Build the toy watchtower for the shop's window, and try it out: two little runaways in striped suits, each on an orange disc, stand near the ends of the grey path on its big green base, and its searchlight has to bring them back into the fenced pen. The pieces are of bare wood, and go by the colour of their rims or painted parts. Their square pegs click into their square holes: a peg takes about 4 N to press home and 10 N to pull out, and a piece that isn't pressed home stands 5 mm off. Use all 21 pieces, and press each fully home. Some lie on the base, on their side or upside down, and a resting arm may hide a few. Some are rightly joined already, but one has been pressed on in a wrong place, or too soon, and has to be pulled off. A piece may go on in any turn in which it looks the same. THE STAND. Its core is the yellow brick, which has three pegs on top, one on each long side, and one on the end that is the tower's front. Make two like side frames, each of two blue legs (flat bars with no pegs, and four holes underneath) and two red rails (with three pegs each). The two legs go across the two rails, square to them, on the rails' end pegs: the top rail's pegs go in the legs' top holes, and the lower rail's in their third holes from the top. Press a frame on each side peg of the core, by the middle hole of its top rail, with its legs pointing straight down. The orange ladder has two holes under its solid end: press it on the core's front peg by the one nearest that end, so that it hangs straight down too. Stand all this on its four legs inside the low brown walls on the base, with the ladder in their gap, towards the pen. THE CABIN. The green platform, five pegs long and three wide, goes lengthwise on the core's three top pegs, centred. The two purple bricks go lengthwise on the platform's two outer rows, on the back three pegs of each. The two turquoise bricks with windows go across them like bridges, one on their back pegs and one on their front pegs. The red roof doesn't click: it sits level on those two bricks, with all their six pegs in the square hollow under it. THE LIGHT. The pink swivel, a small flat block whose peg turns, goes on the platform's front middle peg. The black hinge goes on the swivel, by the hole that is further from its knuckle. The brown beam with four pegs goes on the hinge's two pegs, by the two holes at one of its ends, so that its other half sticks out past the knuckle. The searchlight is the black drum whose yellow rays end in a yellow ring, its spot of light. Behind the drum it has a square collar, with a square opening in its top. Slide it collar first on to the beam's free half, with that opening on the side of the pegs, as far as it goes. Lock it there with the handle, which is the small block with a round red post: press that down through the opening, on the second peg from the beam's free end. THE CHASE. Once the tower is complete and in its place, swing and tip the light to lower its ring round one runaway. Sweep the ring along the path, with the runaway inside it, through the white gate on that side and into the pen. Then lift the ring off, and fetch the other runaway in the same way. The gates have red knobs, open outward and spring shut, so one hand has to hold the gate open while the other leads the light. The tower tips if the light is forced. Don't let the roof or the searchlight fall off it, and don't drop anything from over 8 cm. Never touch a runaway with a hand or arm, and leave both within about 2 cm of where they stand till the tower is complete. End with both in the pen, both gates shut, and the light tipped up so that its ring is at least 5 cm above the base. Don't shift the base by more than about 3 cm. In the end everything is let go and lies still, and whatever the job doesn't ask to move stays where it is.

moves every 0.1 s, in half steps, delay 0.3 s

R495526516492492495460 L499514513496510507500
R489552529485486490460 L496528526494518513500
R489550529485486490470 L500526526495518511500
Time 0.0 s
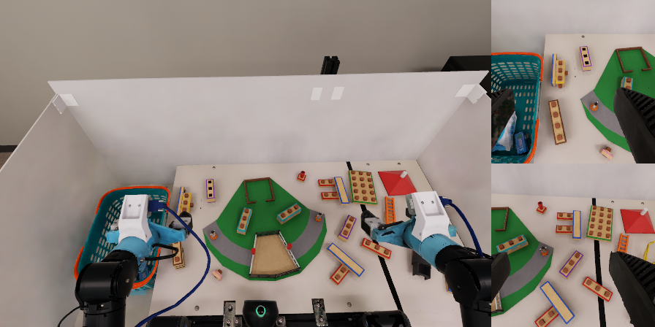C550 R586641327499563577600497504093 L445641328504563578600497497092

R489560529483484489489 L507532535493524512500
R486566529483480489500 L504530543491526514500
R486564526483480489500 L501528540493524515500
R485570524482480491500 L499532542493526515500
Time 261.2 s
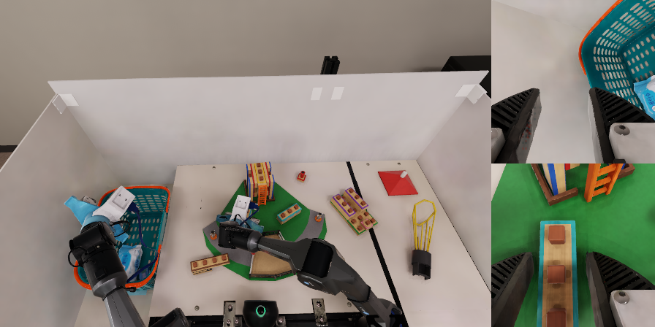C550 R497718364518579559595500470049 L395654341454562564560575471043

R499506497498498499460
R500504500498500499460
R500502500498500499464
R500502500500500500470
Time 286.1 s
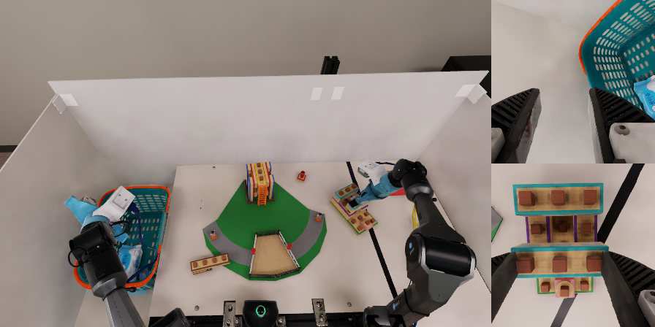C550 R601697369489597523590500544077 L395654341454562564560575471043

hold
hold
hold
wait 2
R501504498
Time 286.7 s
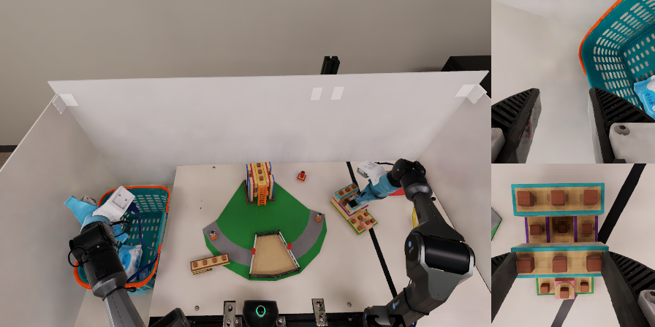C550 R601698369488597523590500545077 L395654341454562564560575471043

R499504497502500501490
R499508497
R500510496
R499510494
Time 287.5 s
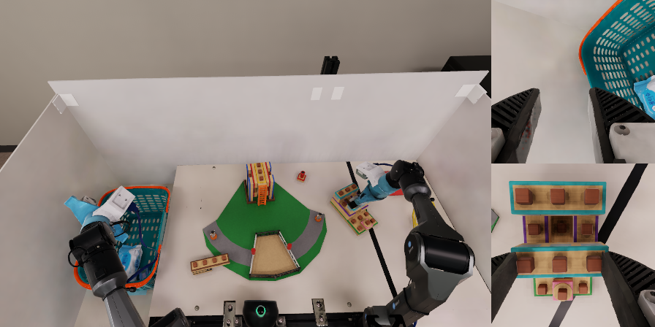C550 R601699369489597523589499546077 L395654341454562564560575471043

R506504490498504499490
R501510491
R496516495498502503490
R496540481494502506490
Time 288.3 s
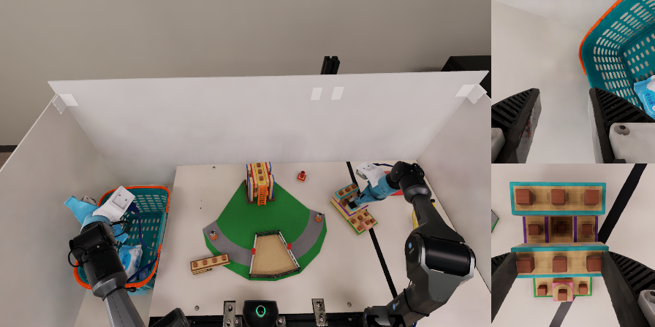C550 R601699369489596525589498546077 L395654341454562564560575471043

R483582463463498498490
R483578456469498497490
R483576452476498497490
R494542475490498501490
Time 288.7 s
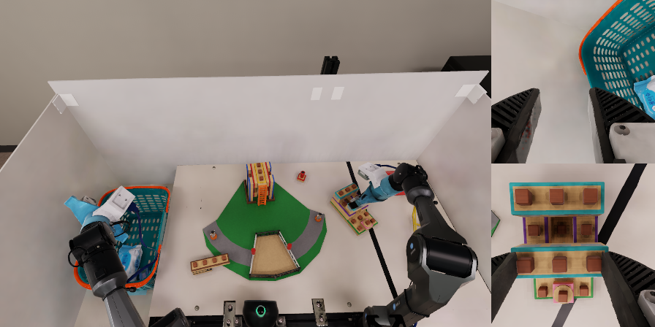C550 R601699369487596526589500545077 L395654341454562564560575471043

R504510500499500502490
R504514498
R501520494493500503490
R501522494493500503490
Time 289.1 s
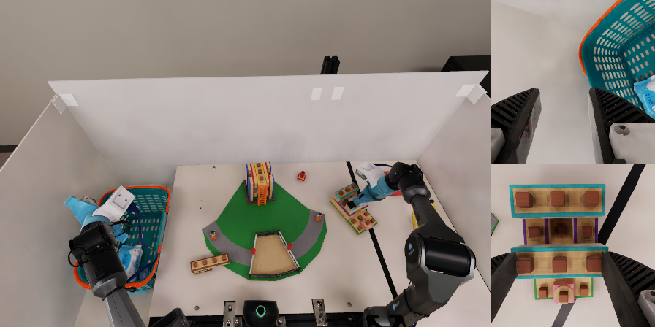C550 R601699369490596525590497545077 L395654341454562564560575471043

R501522494493500503490
R501522494493500503490
R503522492493502503490
R501520494493502503490
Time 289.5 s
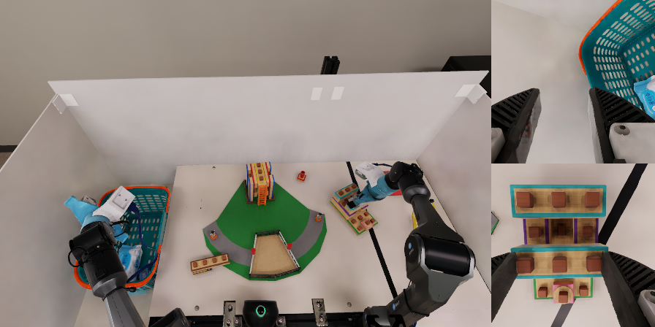C550 R601699370490596525589498546077 L395654341454562564560575471043

R501520494
R501518494
R500518493
R500518493
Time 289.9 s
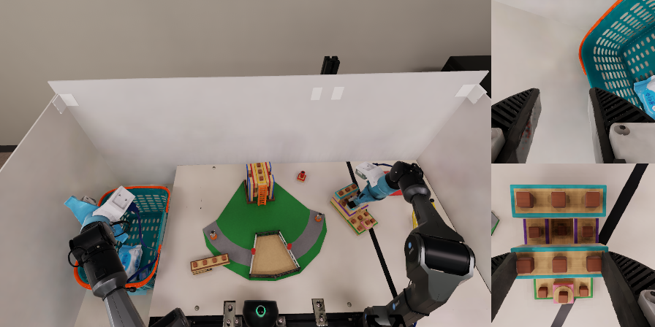C550 R601699370489596525589498546077 L395654341454562564560575471043

R501518494
R500518493
R500518493
R500518493
R500518493
R501510494
R503500492497500501490
R501492494
R501484494
R501476494
R503466495
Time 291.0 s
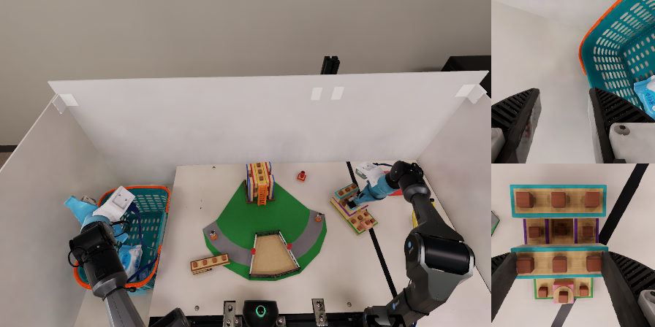C550 R601699370489596524589499546077 L395654341454562564560575471043

R504468498
R503474499
R504480498
R504482498
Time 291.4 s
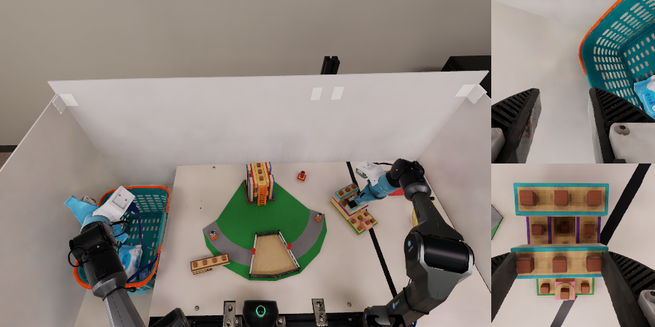C550 R601698369488597522589500546077 L395654341454562564560575471043

R503482499
R503482499
R503484499
R503488499
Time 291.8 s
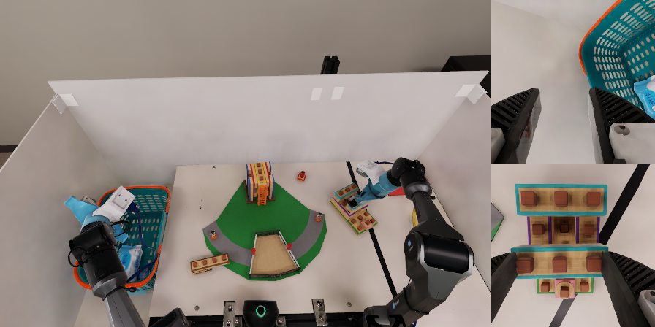C550 R601697369488597522588501547077 L395654341454562564560575471043

R500490500
R500494500
hold
hold
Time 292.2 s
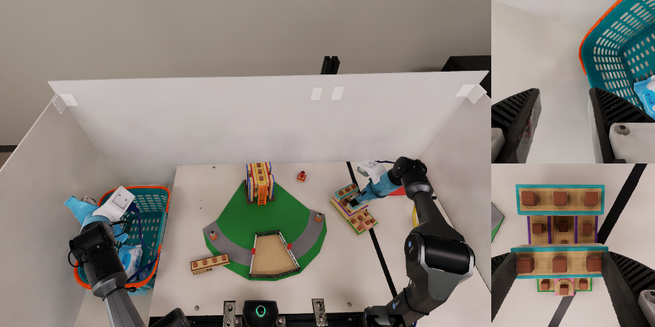C550 R601696369488597522589500546077 L395654341454562564560575471043

hold
R498506499506500501490
R499510497512500503490
R499512497511500505490
R497510501507500504490
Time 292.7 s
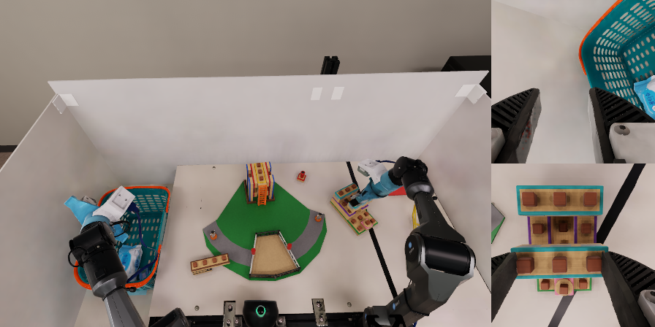C550 R601695369489597523589500546077 L395654341454562564560575471043

R495506504
R493506503
R494506501
R494506501
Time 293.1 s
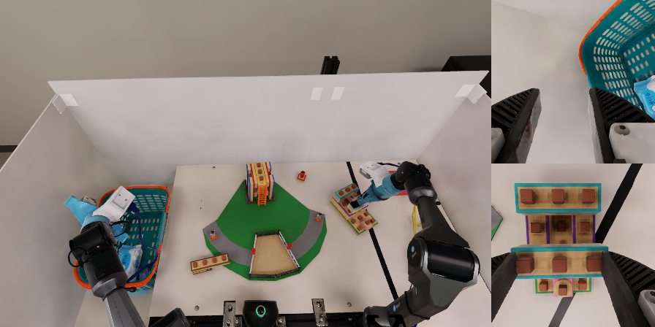C550 R602696368488596527589498545077 L395654341454562564560575471043

R494504501
R497502501
hold
hold
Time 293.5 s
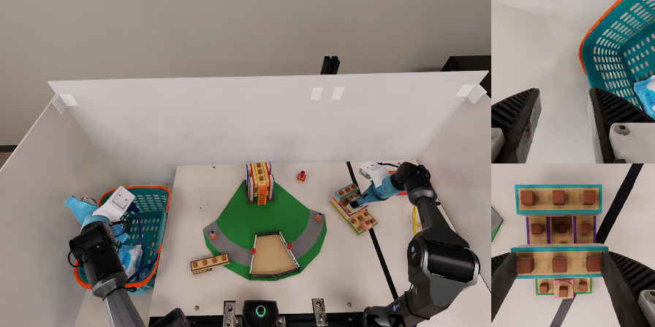C550 R601696368487595528589499545077 L395654341454562564560575471043

hold
R499506502
R496512502499500497490
R496514502
R499512502
R499508502
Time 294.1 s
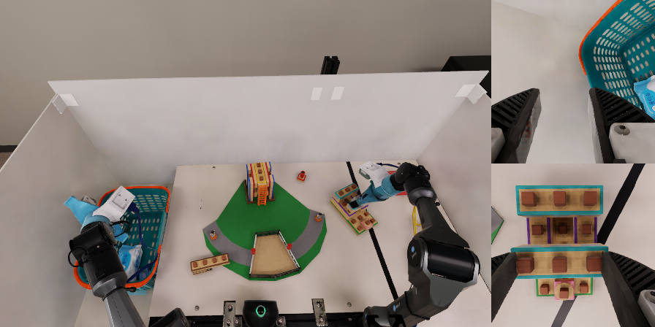C550 R601696369487595528589499545077 L395654341454562564560575471043

R500506500
R500506500
R501506498
R501508498
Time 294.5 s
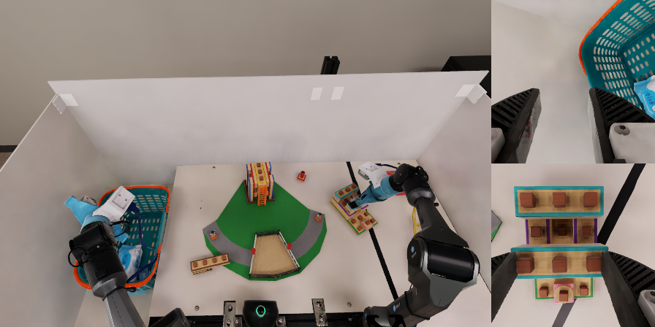C550 R601697369488595529589498545077 L395654341454562564560575471043

R501506498
R500506500
R500504500
hold
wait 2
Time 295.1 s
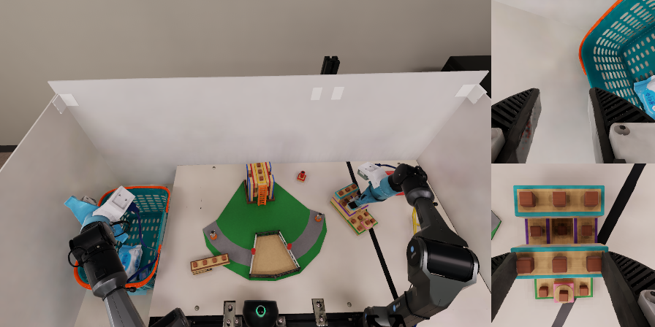C550 R601698369488595528589498545077 L395654341454562564560575471043

hold
R501500498
R502502497499500502490
R502506497
R500510496
R494510494500500504490
R490506494
R501504494500500500490
R513504491499502494490
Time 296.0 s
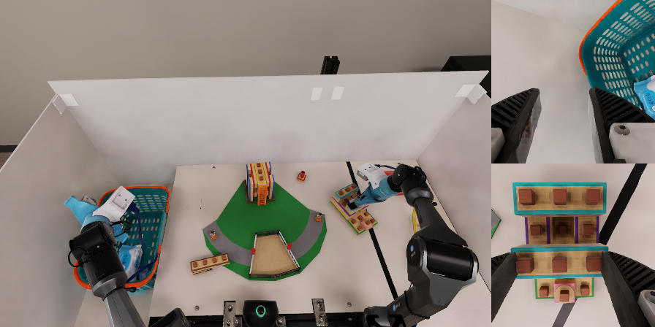C550 R601699369488595527589498545077 L395654341454562564560575471043

R500502493499500502490
R485502498500498507490
R495502497500498504490
R508502495498500499490
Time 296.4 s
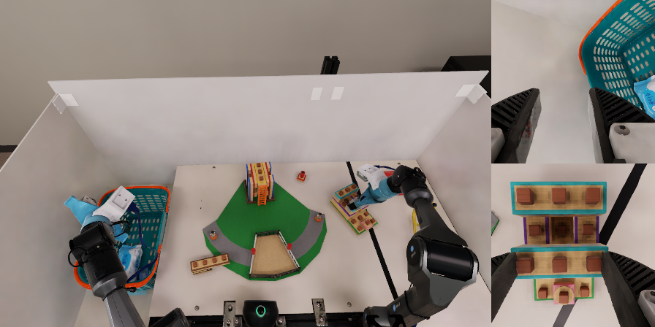C550 R601699369488595528589498545077 L395654341454562564560575471043

R503506495
R498510496499500502490
R496534483492500505490
R499558468489498507490
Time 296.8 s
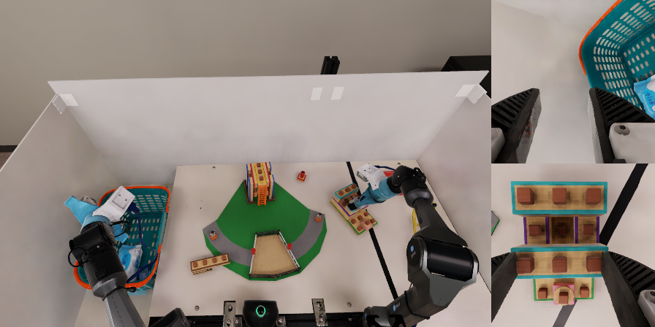C550 R601700369488595528589498545077 L395654341454562564560575471043

R498566461481498512490
R499576452473498514490
R492568460471498505490
R485564467466498498490
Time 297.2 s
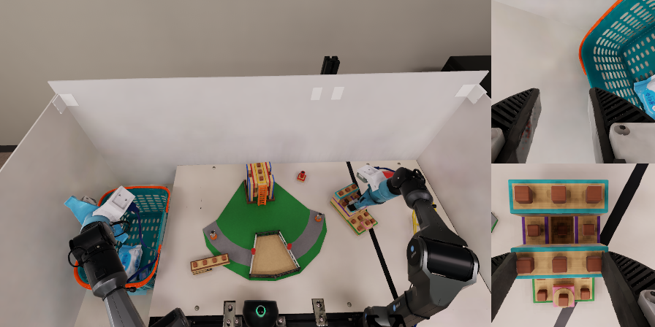C550 R601702368487595529589499545077 L395654341454562564560575471043

R487562461472498496490
R485562455479498496490
R494528480493498500490
R505492508503500502490
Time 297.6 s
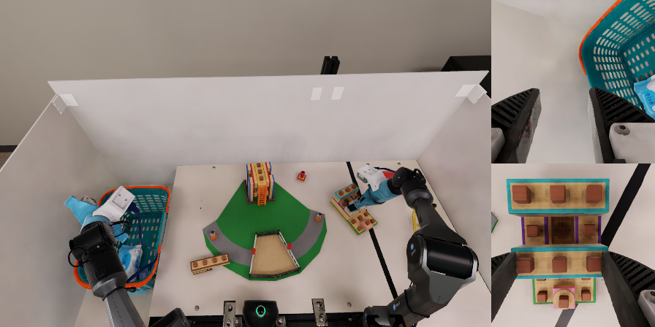C550 R601702369487595527589499545077 L395654341454562564560575471043

R505498503
hold
hold
hold
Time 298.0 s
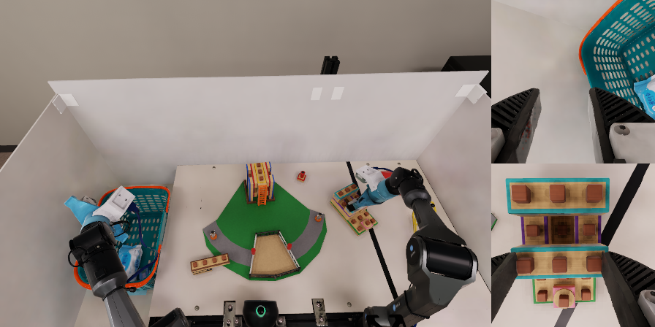C550 R601702368489595527589498545077 L395654341454562564560575471043

hold
hold
hold
hold
hold
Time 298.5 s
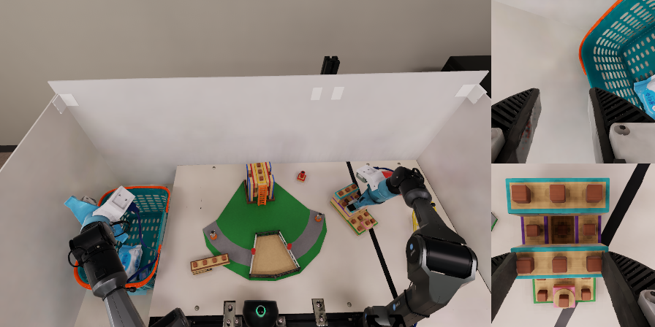C550 R601702369488596527589499545077 L395654341454562564560575471043

hold
R499496502
R500492504503500499490
R501492503503500499514
R499492502503500499511
R488464500503494499509
R479434496503488502500
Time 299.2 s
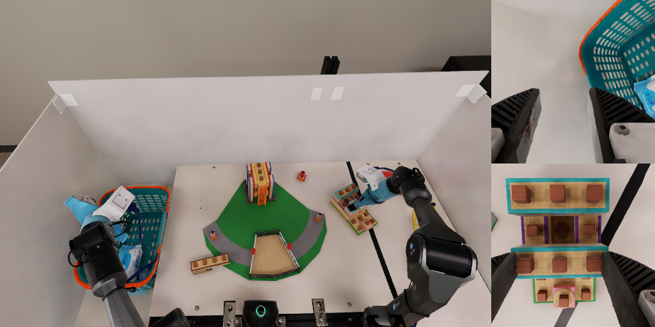C550 R601702369487596526589500545078 L395654341454562564560575471043

R454428487503482502500
R431436478505480503500
R415450473504478505500
R410464470504478505500
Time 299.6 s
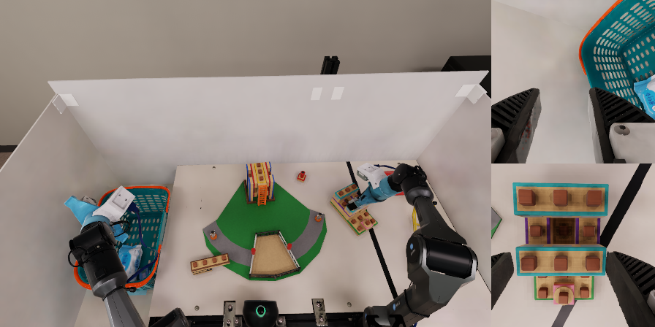C550 R600698369486596526588500548087 L395654341454562564560575471043

R409476464501478506500
R406482462501478506500
R435488471500486504500
R435490471500488504463
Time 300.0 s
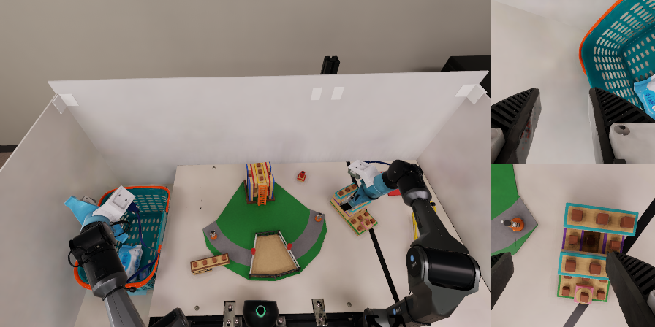C550 R588690366481595526581500559087 L395654341454562564560575471043

R428492469500488504463
R414492465501484506475
R436492474502490504493
R437492477504490505500
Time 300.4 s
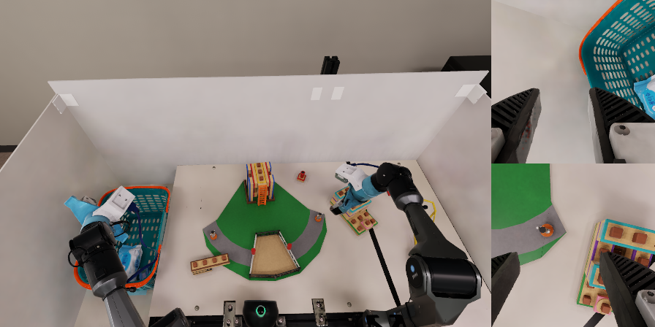C550 R577689362477594524574501567065 L395654341454562564560575471043

R429492477504488505500
R417492471504484505500
R438492478504490505500
R438492478504490505500
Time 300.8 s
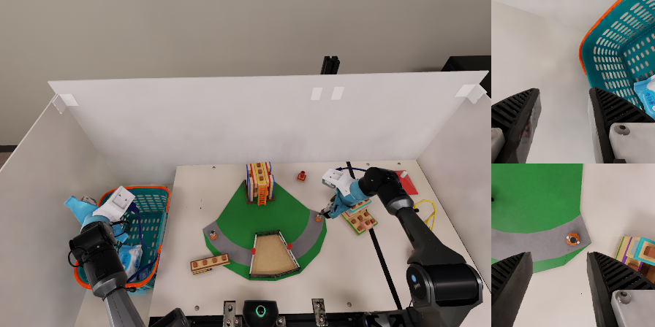C550 R565689357474594521567502574050 L395654341454562564560575471043

R431490475504488505500
R417490471503484507500
R439492476504490505500
R438492478504490505500
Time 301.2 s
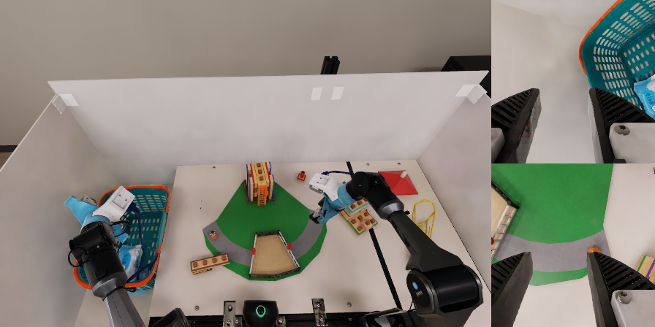C550 R555689354471594519561503579050 L395654341454562564560575471043

R431492475503488507500
R418492472503484507500
R440494479501490506500
R436494481501490506500
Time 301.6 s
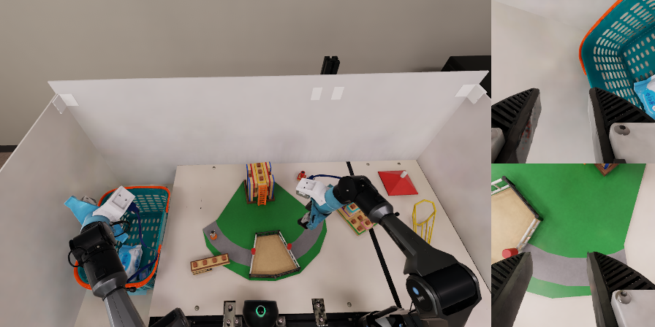C550 R543689350467593517553503585050 L395654341454562564560575471043

R427492480503488507500
R412488478506484506500
R435488483504490505500
R435488483503490507500
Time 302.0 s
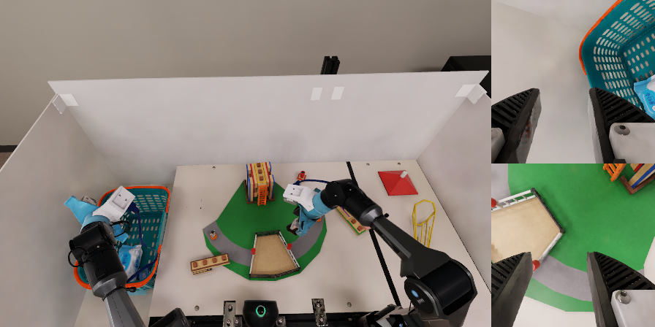C550 R534689346465593514546504589050 L395654341454562564560575471043

R431490482503488507500
R417490478503484507500
R435490483503490507500
R433488482503490507500
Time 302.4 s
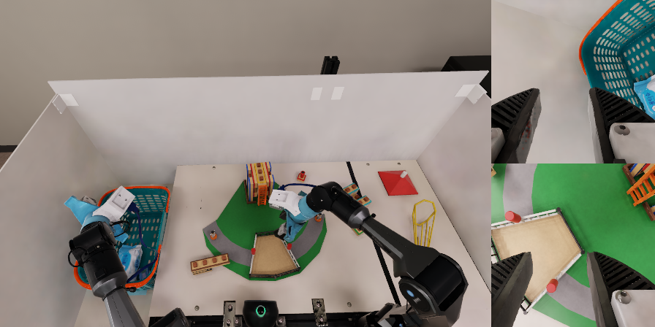C550 R523689342463592511538504593050 L395654341454562564560575471043

R427488478503488507500
R414488475505484508500
R436488481503490507500
R436488481503490507500
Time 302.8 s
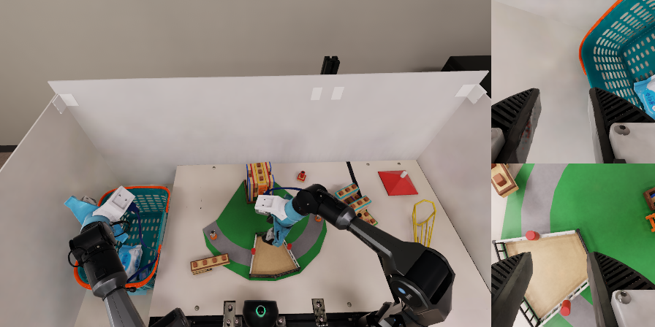C550 R512689339460591508529504596050 L395654341454562564560575471043

R427486478503488507500
R415486473503484507500
R437488477501488506500
R438488478501488506500
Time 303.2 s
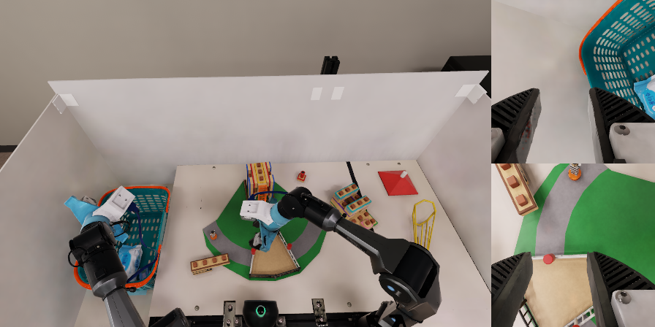C550 R502690335458591506521503598050 L395654341454562564560575471043

R430488473501486506500
R418488470500484507500
R440490472500488504500
R443496471500488504500
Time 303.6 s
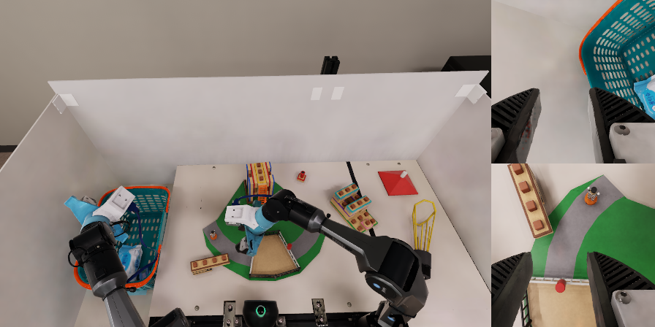C550 R490689332456590503512502599050 L395654341454562564560575471043

R434500470500486504500
R421504467501482506500
R417516462500478507500
R420524462500476507500
